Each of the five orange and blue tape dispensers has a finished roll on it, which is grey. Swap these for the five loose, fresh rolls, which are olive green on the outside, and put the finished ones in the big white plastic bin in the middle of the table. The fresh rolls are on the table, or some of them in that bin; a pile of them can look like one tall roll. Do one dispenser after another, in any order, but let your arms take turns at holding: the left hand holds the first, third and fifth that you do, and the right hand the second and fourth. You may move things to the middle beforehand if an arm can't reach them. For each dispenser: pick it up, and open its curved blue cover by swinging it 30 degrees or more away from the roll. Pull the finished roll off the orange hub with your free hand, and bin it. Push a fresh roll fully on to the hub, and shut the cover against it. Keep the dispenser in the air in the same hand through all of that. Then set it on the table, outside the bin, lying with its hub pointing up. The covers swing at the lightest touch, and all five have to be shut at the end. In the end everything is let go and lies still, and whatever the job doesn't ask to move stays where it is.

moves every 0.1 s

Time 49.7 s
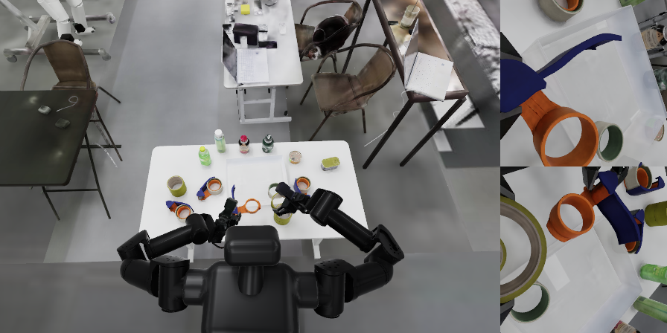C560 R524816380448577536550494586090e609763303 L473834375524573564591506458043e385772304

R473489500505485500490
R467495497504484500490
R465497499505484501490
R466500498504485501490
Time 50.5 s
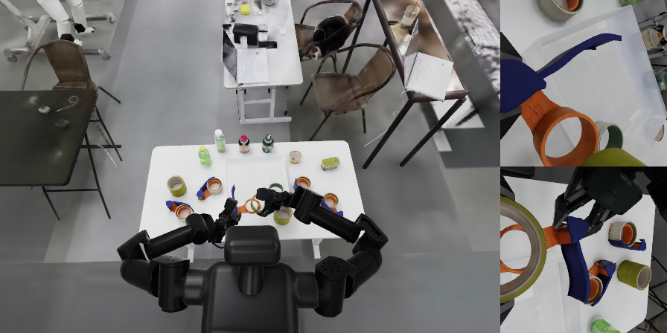C560 R499816379435573520510483598090e600765314 L473834375524573564591506458043e385772304

R486508501501496500490
R488509502501497500490
R489507502
R492506503500498500490
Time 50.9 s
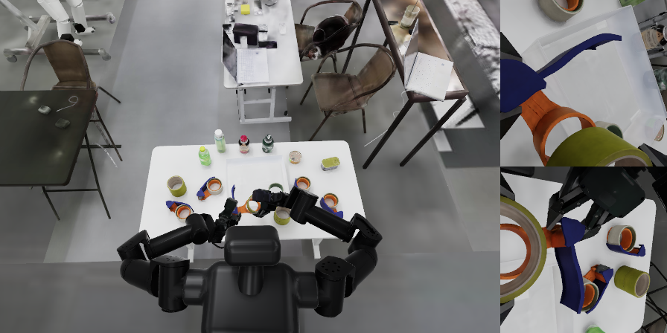C560 R495820379434573518507482598090e597767316 L473834375524573564591506458043e385772304

R492504503
R494503503
R494502503
R494503503
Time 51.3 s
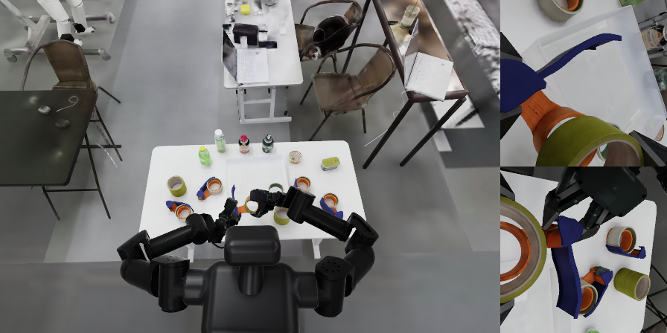C560 R492821379434573517506483598090e594768317 L473834375524573564591506458043e385772304

R494503504
R496501503
R498499502
R500498501
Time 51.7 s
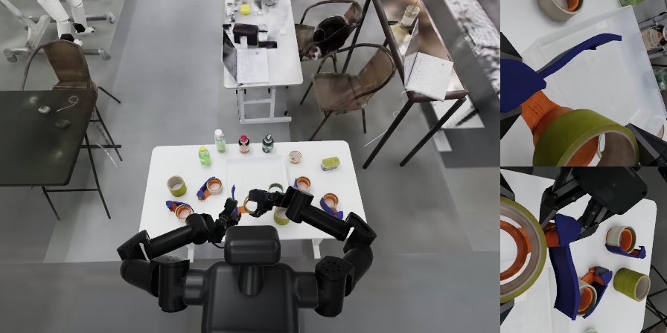C560 R491822380434573517506482598090e593769318 L473834375524573564591506458043e385772304

R500499501
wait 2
R500501501
R500504501501499500490
R500505501
R499506500
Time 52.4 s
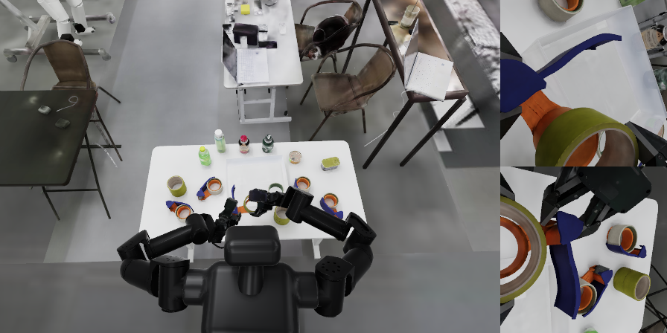C560 R491823381433573517505481598090e593769318 L473834375524573564591506458043e385772304

R498505500
R497505499
R497505499499500499490
R497506500
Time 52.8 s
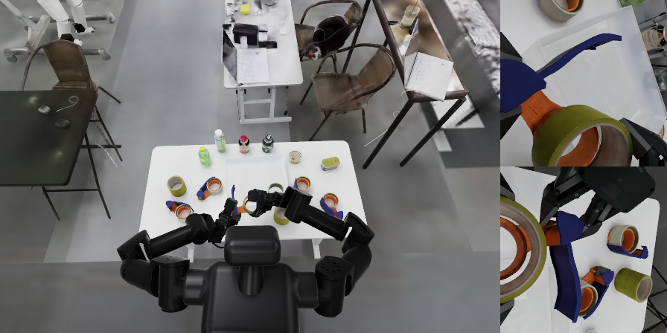C560 R490825381434573517505481598090e591769318 L472834375524573564591506458043e385772304

R498506501499501496490
R499506501499501493490
R497504501500501494490
R498505501500500495490
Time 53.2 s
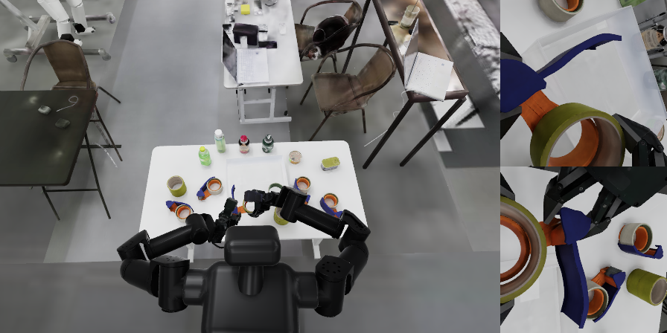C560 R490828381440578517505482598090e589769321 L472834375524573564591506458043e385772304

R499505500500500497490
R500505501500501497490
R501507501
R500506501500500498490
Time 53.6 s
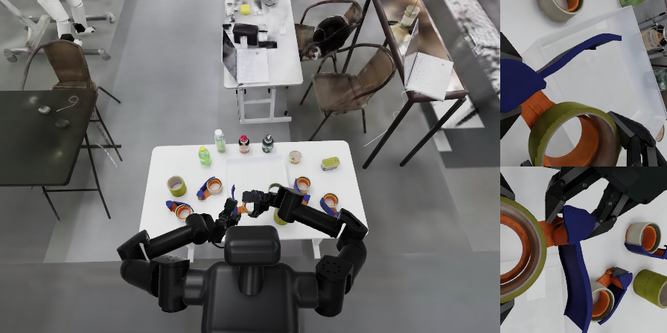C560 R490830382444581518505481598090e587769322 L472834375524573564591506458043e385772304

R501507501
R500507501
R500507501
R501508501
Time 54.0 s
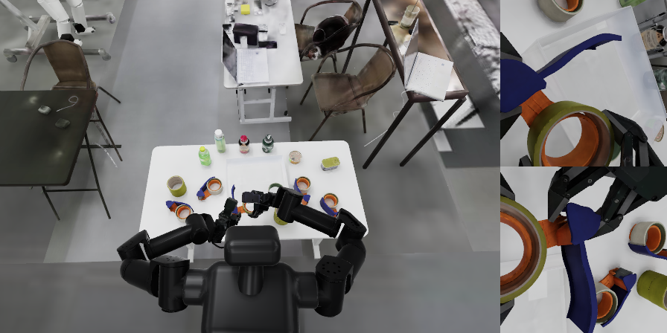C560 R490832382444581518505481598090e586770322 L472834375524573564591506458043e385772304

R501508501
R501507501
R500504500
R500503500
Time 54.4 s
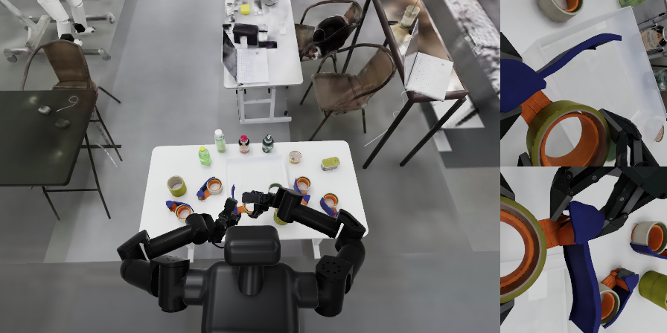C560 R490834383444581518505481598090e586770322 L472834375524573564591507458043e385772304

R501502500
R501502500
R501502500
R501502500
R501502500
R501502500
R500500500
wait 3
R500500500500500500517
R500500500500500500517 L500500500
R501496499500500500515
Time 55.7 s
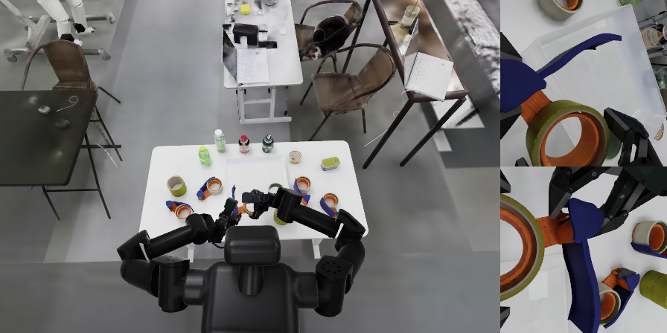C560 R490834383444581518505481598104e586770322 L473834375525573564590506458043e385772304

R501491498500500500505 L498501501
R502483497 L498501501
R503478497 L498501500
R504474497 L494498503502500504490
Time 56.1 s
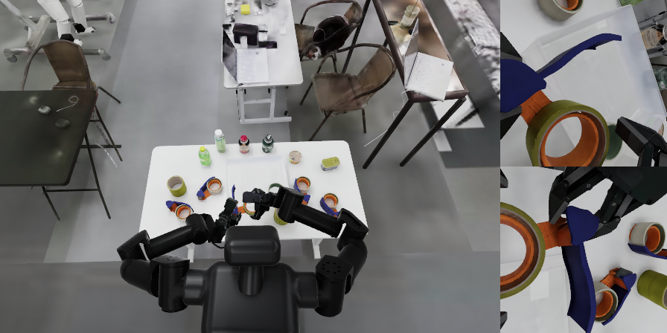C560 R491828381445581518505482598107e588769322 L472834375524573564591507458043e385771305

R504472496 L491494506503501507490
R507476498 L487487510504502511490
R510480499500501501500 L483481513506503514490
R516489501499503501500 L481478516507503516490
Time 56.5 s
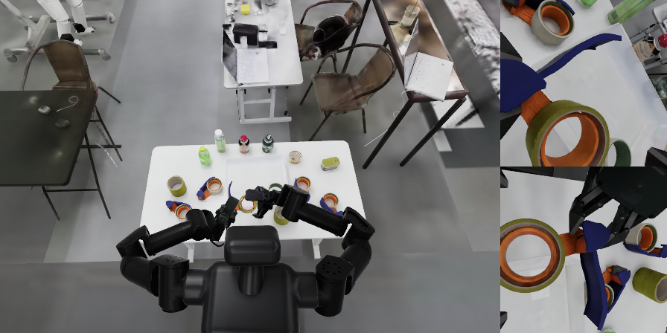C560 R494821380445581518506482598107e591766322 L467831378514573567587523457043e385770307

R519495503499504501500 L480477517508503517490
R523503504498505501500 L481477518508503517490
R524506505498505501500 L482477517507503517490
R525509506498506501460 L482477517507503517490
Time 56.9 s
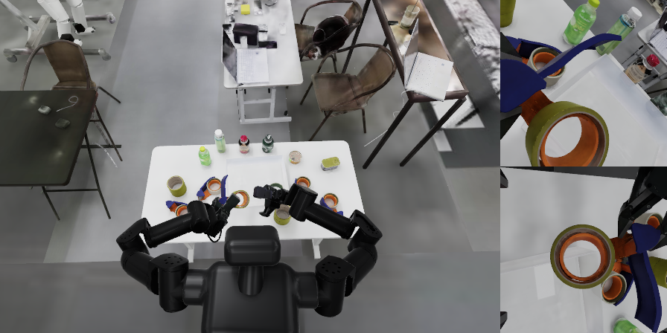C560 R504822383445581521514484598102e597765317 L456822384496567574574551457043e386766314

R526509505498506501460 L481477517508503517490
R526509505498505501466 L481480514507500515490
R526509506498506501486 L481483512507497512490
R526509506498506501500 L481489507506492506490
